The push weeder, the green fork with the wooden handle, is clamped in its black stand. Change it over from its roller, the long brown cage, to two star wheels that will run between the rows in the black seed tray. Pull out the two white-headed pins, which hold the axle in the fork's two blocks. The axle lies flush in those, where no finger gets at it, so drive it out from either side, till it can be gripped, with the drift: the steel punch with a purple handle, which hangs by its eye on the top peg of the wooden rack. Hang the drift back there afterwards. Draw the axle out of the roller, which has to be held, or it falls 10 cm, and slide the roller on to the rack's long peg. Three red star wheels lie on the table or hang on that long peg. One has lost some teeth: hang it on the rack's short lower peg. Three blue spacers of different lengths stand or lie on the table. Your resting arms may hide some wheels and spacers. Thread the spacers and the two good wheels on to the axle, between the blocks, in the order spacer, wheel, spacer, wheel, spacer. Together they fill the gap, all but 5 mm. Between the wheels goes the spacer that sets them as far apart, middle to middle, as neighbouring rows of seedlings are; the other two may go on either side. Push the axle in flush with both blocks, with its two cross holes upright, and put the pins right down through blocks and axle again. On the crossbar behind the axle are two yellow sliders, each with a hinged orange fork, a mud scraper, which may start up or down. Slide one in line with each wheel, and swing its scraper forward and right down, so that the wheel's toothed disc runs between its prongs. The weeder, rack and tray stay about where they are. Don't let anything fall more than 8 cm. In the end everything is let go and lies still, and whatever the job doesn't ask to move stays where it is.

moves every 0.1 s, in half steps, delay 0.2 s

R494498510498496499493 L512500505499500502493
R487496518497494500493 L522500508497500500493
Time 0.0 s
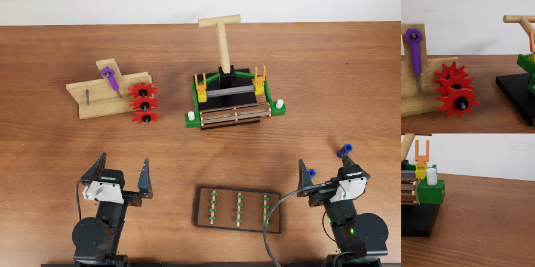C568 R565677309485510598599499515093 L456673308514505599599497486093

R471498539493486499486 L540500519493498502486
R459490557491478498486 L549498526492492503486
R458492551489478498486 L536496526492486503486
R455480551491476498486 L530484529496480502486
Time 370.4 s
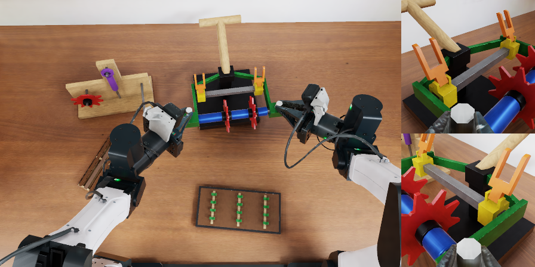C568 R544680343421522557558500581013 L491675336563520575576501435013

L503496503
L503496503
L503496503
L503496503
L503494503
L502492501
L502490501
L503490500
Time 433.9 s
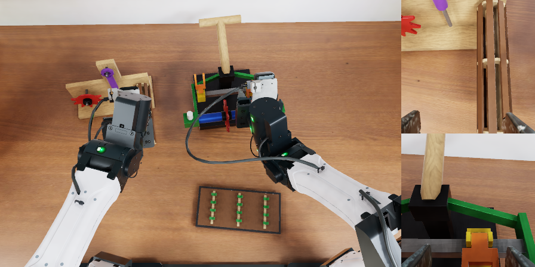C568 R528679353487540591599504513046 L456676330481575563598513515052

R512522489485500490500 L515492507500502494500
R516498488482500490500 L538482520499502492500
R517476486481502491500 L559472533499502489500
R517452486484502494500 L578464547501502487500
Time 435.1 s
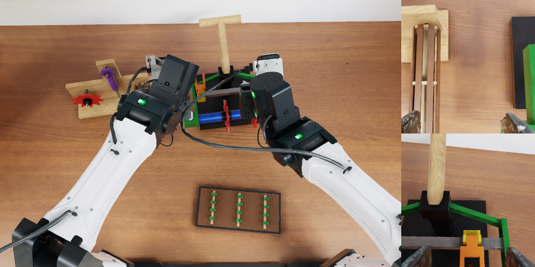C568 R529663350489554583599500512046 L478669342489581558599506511052

R558486463483500498500 L573488550485500487500
R565484461486498498500 L574496546483500486500
R575496457484496497500 L570498542482500487500
R568508458483496496500 L561498540486500488500
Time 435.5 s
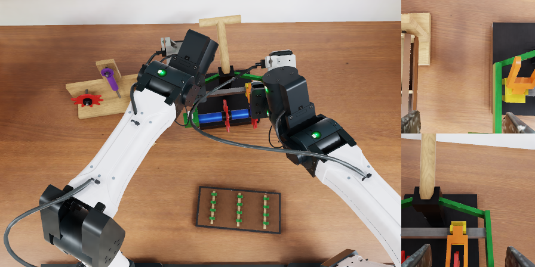C568 R535659346491558581599501511046 L486667348490585551599505513052

R568520456483494496500 L550508531488502489500
R573534452481492494500 L541512523489502491500
R575544451480492493500 L537512519491502492500
R567554450478490492500 L531520516492502493500
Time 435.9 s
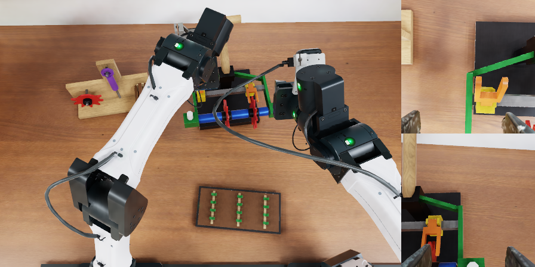C568 R546653342492558581600503508046 L492667354492589544599503513052

R556558454477490493500 L525524514495502493500
R549560455477490493500 L521526510497502495500
R540558460478490494500 L521522510
R533558462478490494500 L514530505
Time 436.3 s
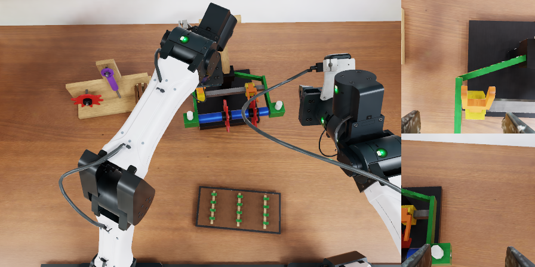C568 R557652339493559580600501507046 L494668356493590542599502513052

R527558463479490497500 L513536503496502499500
R523558464479492497500 L511540502497502500500
R522556466479492497500 L508536499
R519556466481492497500 L507526498497502500500
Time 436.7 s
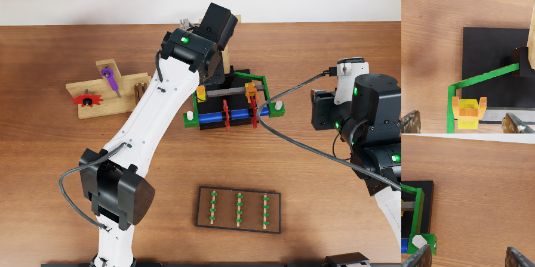C568 R563652336493560580600500509046 L496671358494590544599500513052

R516556469480492499500 L507516498
R513554469480494499500 L507516498503502500500
R515554471480494499500 L507518498506502500500
R512554471480494499500 L502510494
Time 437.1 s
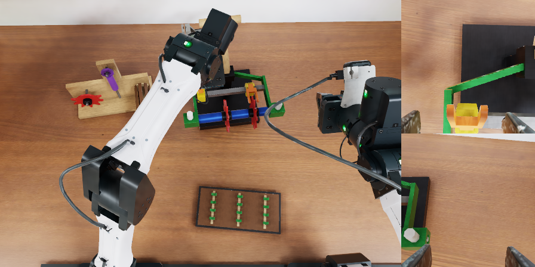C568 R566653335492560579600500510046 L496674359494590544599500513052

R509554471482494500500 L502490491
R504554471482494500500 L502476494506500500500
R502554473482496500500 L503476497507500501500
R504552474482496500500 L503478497506500500500
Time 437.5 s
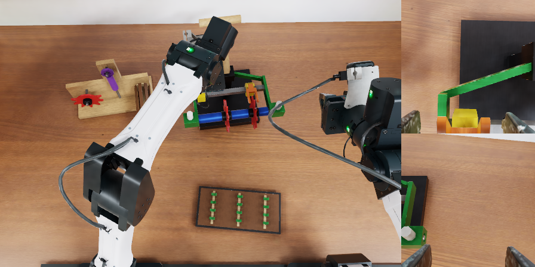C568 R567653335492560579599499510046 L496679358494590543599501512052

R504552474482496500500 L503480497
R503552476482496500500 L503480497
R503552476482496500500 L503480497
R504552477482496500500 L503480497
R504552477482496500500 L504482498
R503552476480496499500 L503488497
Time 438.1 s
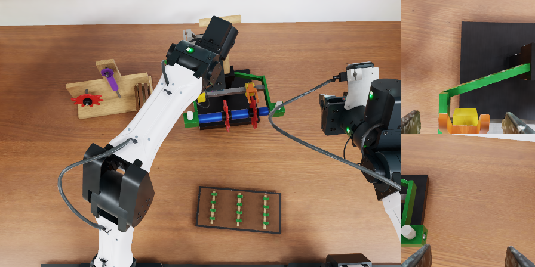C568 R567653334492560579599500510046 L496677358494589544599501512052

R503552476480496499500 L501494498
R504552477482496500500
R504552477482496500500
R500500500500500500500
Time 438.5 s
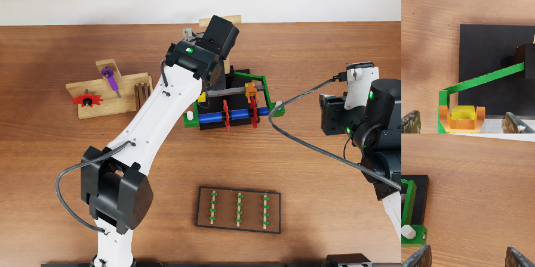C568 R567653334492560579599500510046 L496676358494589546599500512052

hold
R501506496
R504522490490500499500
R505524488490500499500
R505522488490500499500
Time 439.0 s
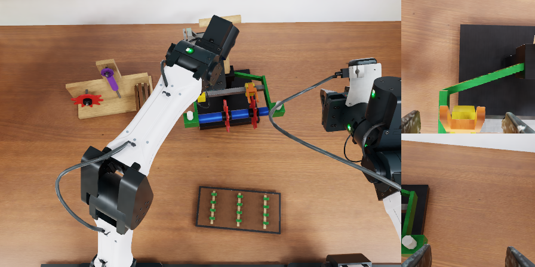C568 R566650336492557582599499510046 L496676358494589546599500512052

R505524488490500499500 L500502500500500500495
R503524487490500499500 L500502500500500500495
R503524487490500499500 L504500498502500501495
R503524487489500501500 L508500497504500501495
R503524487489500501500 L515498495507500501495
R503524487490500499500 L519498490511500502495
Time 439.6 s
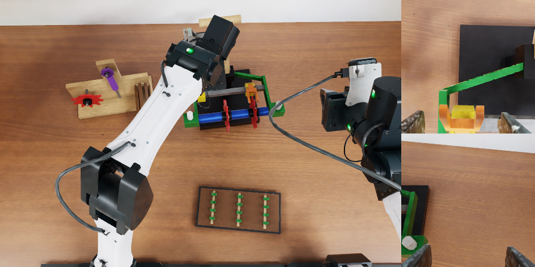C568 R566650336492557582599499510046 L497675358494588547599500512044

R503524487490500499500 L522498487514500502495
R503524487489500501500 L524500484514500502495
R503526487489500501500 L536500481516502500495
R503524487489500501500 L542502479516502500495
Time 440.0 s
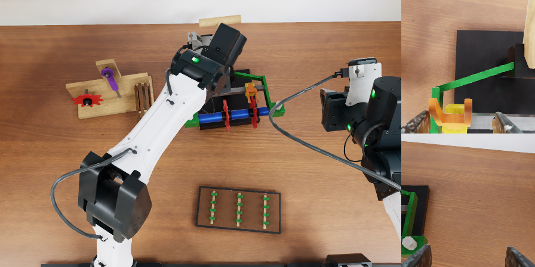C568 R566650336492557582599499510046 L499675357492585553599501513039

R503524487489500501500 L544504477516502500495
R503524487489500501500 L542508479514502499495
R503524487489500501500 L532508485508502499495
R503524487489500501500 L519512487507500501495
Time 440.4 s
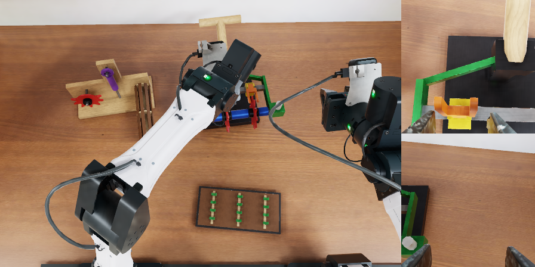C568 R566650336492557582599499510046 L504674354491578562599501513032

R505522488490500499500 L508510494509496502495
R502516491493500499500 L507510492509496505495
R501512496 L508508494507498504495
R501512496 L507508495507498504495
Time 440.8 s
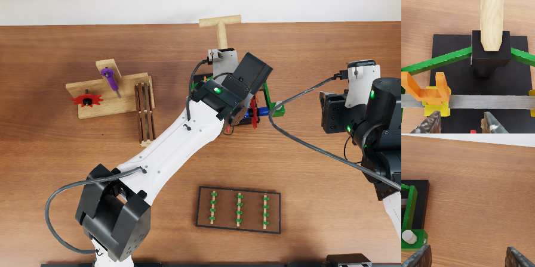C568 R566652335492559580599499510046 L509675351493575566599499511025

R503512497 L504510495509498502495
R501510496 L503508497507498504495
R501512496 L498508496505498504495
R501510496 L497508497
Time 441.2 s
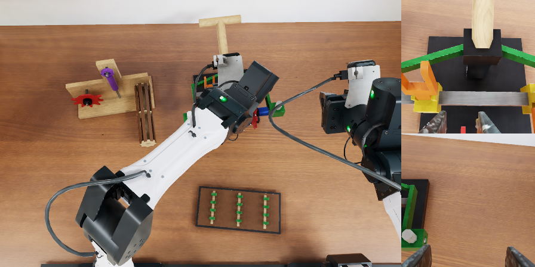C568 R566652335492559580599499510046 L512676350492572569599500511017

R504512495 L496508499
R504512495 L497506500
R503512497 L497506500
R501512496 L497506500
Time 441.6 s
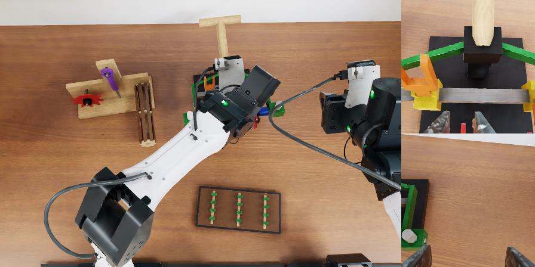C568 R566652335492559580599499510046 L511676350492571570599500512014

R501512496 L497506500
R501512496 L499506502
R503512497 L499506502
R504512495 L499506502
R503510497 L499506502
R501510496 L500506500
R500510497 L498506499
R500510497 L500506500
R503510497 L500504500
R503510497
R501510496
R500510497
R500510497
R503510497 L494502500498500499540
R503510497 L490500499496500499540
R501510496 L479498500489500498530
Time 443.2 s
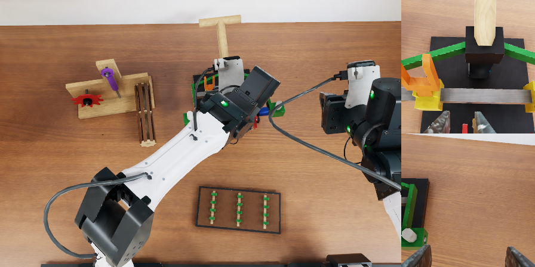C568 R566652335492559580599499510046 L511676350491570570599500512035

R500510497 L470496501481500497512
R500510497 L467488508478500492505
R500510497 L470476519479500487500
R503510497 L483476525481502486500
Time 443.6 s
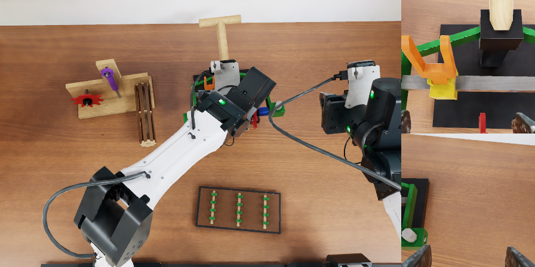C568 R566652335492559580599499510046 L507679348488576564599505513064

R503510497 L493484526479504487500
R503510497 L502498531477506490500
R500510497 L508516533477508493500
R500510497 L509526532480508496500
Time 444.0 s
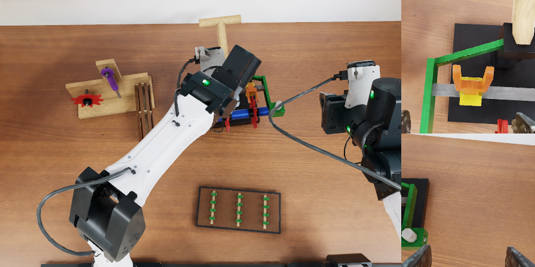C568 R566652335492559580599499510046 L502672350490582556599501515064

R503510497 L510524522486508495500
R503510497 L510518522488506495493
R501510496 L506516524488506495493
R500510497 L503518530487504497490
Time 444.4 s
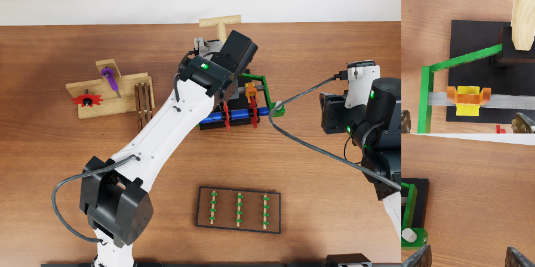C568 R566652335492559580599499510046 L502674352492585551599501514063

R500510497 L502522525489504498493
R503510497 L504522520491504498492
R503510497 L504520514491504498494
R503510497 L504518514491504498500
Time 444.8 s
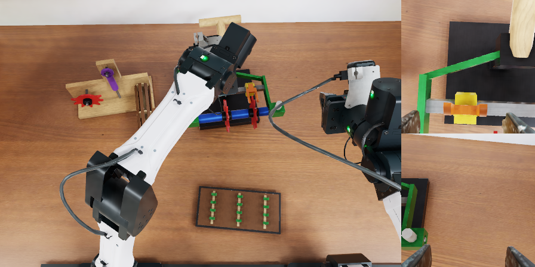C568 R566652335492559580599499510046 L502674355493587549599500514051

R500510497 L504518514493504499500
R500510497 L501518514493504499500
R500510497 L502518513493504499500
R500510497 L501518514493504499500
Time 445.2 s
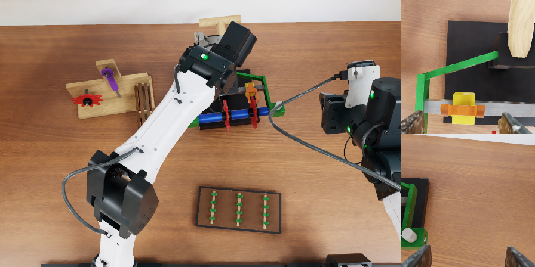C568 R566652335492559580599499510046 L503674355493587549599500514047

R503510497 L501518514493504499500
R503510497 L502520513493504499500
R500510497 L501520511493504499500
R500508497 L501520511493504499500
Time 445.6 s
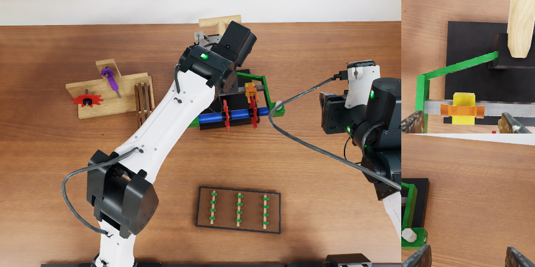C568 R567652335492559580599499510046 L503674355493587549599500513047

R500510497 L501520511493504499500
R501508498 L501520511493504499500
R501508498 L501520511493504499500
R500508497 L502516510494502498500
R500508497 L503510505
R501508498 L503500503
R501508498 L503498503
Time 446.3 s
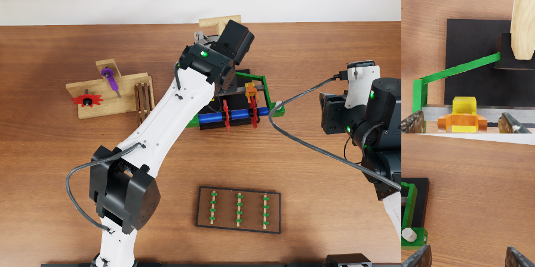C568 R567652335492559580599499510046 L502676356494589546599501513047

R500508497 L502498504
R500508497 L500498503
R501508498 L500498503
R501508498 L500498503
R501508498 L500498503
R500508497 L500498503
R500508497 L500498503
R501508498
R501508498
R501508498
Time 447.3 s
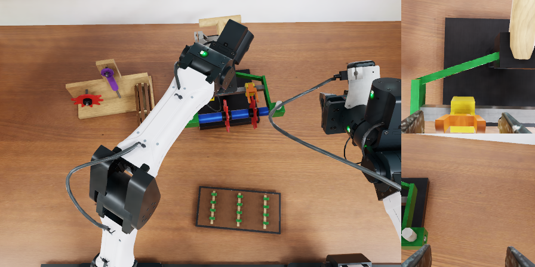C568 R567652335492560580599499510046 L503676356495589546599500512047

R501508498
R500508497
R500508497 L502500501500500500493
R500508497 L500500500500500500493
R501508498 L500500500500500500486
R501508498 L500500500499500502486
R501508498 L500500500499500502486
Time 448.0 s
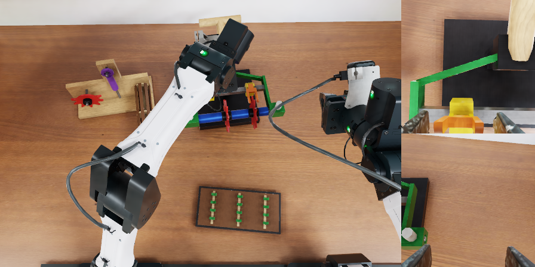C568 R567652335492560580599499510046 L503676357495589546599499512038

R500508497 L498502499499500502486
R500508497 L503502500500502500489
R500508497 L504502498502502501493
R501508498 L503502497502502501493
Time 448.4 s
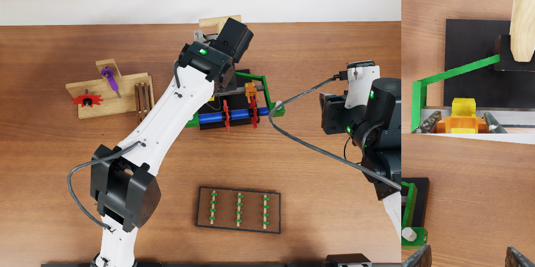C568 R567652335492560580599499510046 L502676357494589545599500513025

R500508497 L508502497507502501493
R498506499 L512502495513502501490
R498508499 L519502490526500504490
R500506500 L526500491534500503490
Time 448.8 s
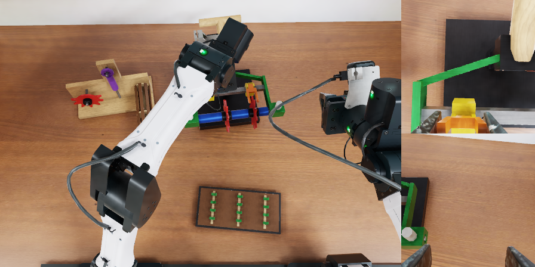C568 R567652335492560580599499510046 L502676357494588547599500513025

R501506498 L529502491539500504490
R501506498 L523502491534500506490
R500506500 L516502490527500505490
R498506499 L514502491524500505490
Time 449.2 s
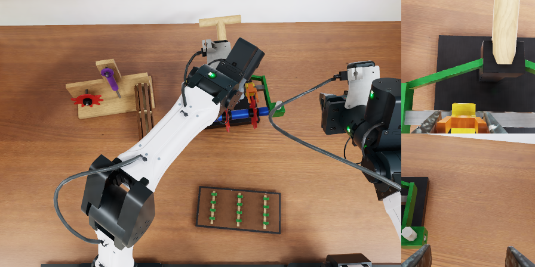C568 R567652335492560580599499510046 L507676356492578562599500512025

R498506499 L512502492526500504490
R500506500 L512504492526500504490
R501506498 L504502493517500504490
R501506498 L499502492516500503490
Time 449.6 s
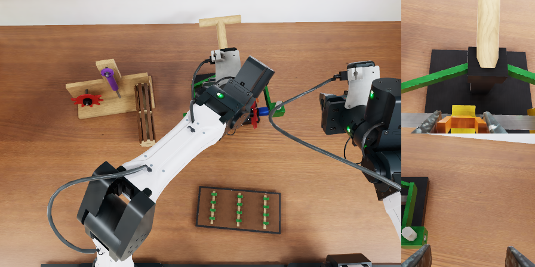C568 R567652335492560580599499510046 L511676355491566574599500512025

R498506499 L499504492519500503490
R498506499 L498504493516500503490
R500506500 L494504495509500502490
R501506498 L490502496
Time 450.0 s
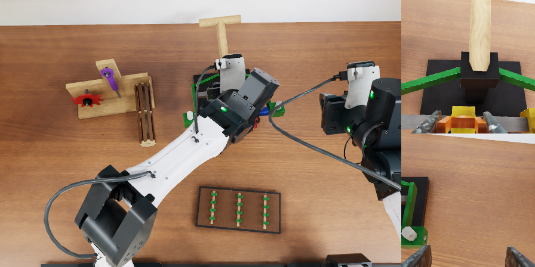C568 R567652335492560580599499510046 L512676355490560579599500512025

R500506500 L491504495
R498506499 L491504495
R498506499 L491504495
R501506498 L491504495
R501506498 L491504495
R500506500 L491504495
R498506499 L491504495
R498506499 L491504495
R501506498 L491504495
R501506498 L491504495
R500506500 L488504495
R498506499 L487504497
R500506500 L488504495
R501506498 L488504495
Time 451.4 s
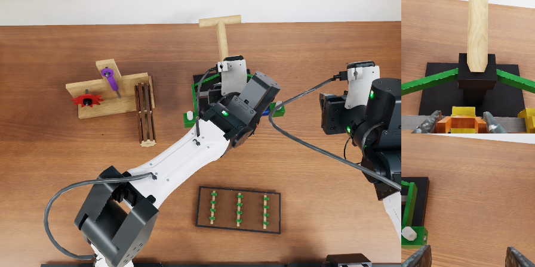C568 R567652335492560580599499510046 L512676354490558581599500512025

R501506498 L488504495
R500506500 L488504495
R498506499 L488504495
R498506499 L488504495
R500506500 L488504495
R500506500 L488504495
R500506500 L488504495
R500506500 L488504495
R500506500 L488504495
R498506499 L488504495
R498506499 L488504495
R500506500 L488504495
R501506498 L488504495
R501506498 L484504494
R500506500 L478504494
R498506499 L480504496
R498506499 L481504494
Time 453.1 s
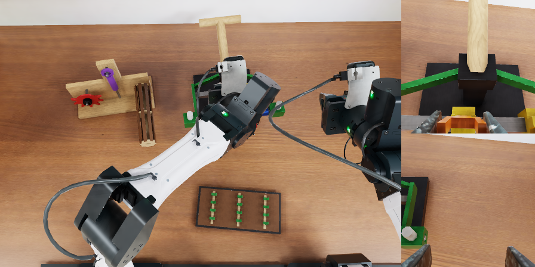C568 R567652335492560580599499510046 L512676354490558581599500512025

R500506500 L481502494
R501506498 L481502494
R501506498 L486504495
R498506499 L488502495
R498506499 L488502495
R500506500 L488502495
R501506498 L490502496
R501506498 L490502496
R500506500 L488502495
R498506499 L487502497
R500506500 L488502495
R500506500 L488502495
R500506500 L487502497
R498506499 L487502497
R498506499 L487502497
R500506500 L487502497
R501506498 L487502497
R501506498 L490502496
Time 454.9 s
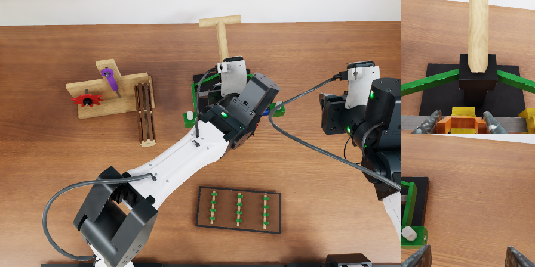C568 R567652335492560580599499510046 L512676354490557581599500512025

R500506500 L493502496
R500506500 L494502498
R500506500 L497502497
R500506500 L497502497
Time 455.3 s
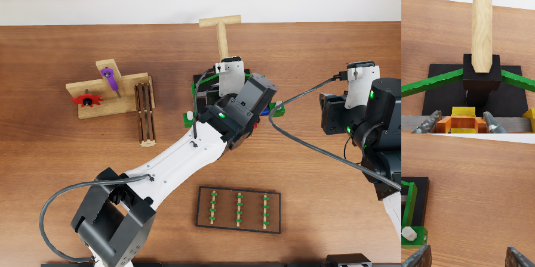C568 R567652335492560580599499510046 L511676354490557581599500512025

R500506500 L497502497
R500506500 L497502497497500500540
R500506500 L497502497497500500540
R500506500 L500498497500500500524
R500506500 L508498491
R500506500 L508498491
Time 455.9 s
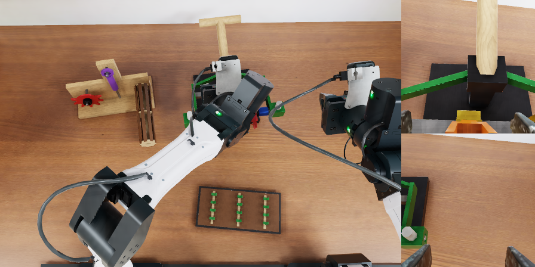C568 R567652335492560580599499510046 L510676355490558581599499512063

R500506500 L508494491
R500506500 L508486499490500499500
R500504500 L509476508477500499500
L517456526473498492500
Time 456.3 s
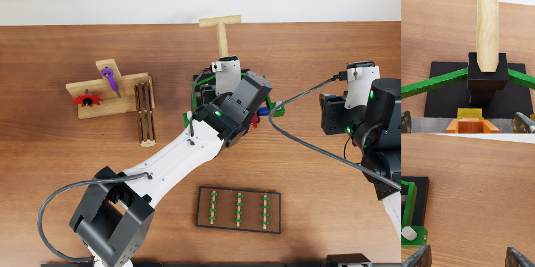C568 R567652335492560580599500510046 L509678354490560579599501512064

L528452538472498484500
L528468532468498482500
L529476528465498483500
L533486520473498485500
